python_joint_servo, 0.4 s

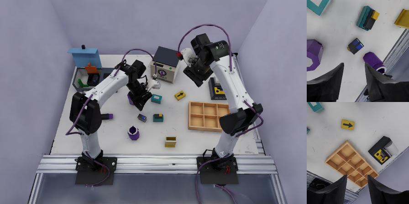R joints 21 104 122 -90 5 -27, 331 -205 262, 30 3 -95, 70 -69 19, 47. L joints -30 108 94 -70 21 31, 275 87 124, -12 -37 -92, -87 -41 28, 47. Camera -150 10 957, 47 1 -88, 0 -100 -1
right.servo_j([0.368, 1.822, 2.130, -1.577, 0.090, -0.465])
right.gripper.move(0.047)
left.servo_j([-0.521, 1.881, 1.643, -1.227, 0.373, 0.539])
left.gripper.move(0.047)

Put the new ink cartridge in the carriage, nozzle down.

right.servo_j([0.370, 1.822, 2.130, -1.576, 0.090, -0.465])
left.servo_j([-0.668, 1.896, 1.625, -1.250, 0.223, 0.772])
